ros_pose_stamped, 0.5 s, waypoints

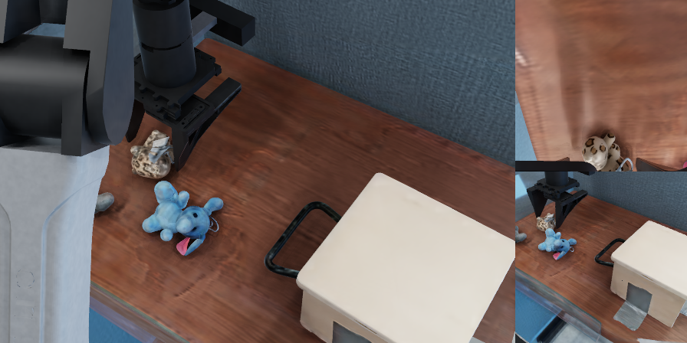R 358 186 25, 1 0 -100, -8 -100 0, 74. Camera 0 -178 600, 53 33 -78, 52 -85 0
pose: {position: {x: 0.3582, y: 0.1859, z: 0.0253}, orientation: {x: 0.999, y: -0.040, z: 0.003, w: 0.000}}
gripper: {position: 0.0740}

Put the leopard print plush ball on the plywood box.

pose: {position: {x: 0.3509, y: 0.1811, z: 0.0190}, orientation: {x: 0.999, y: -0.030, z: -0.007, w: 0.007}}
gripper: {position: 0.0739}
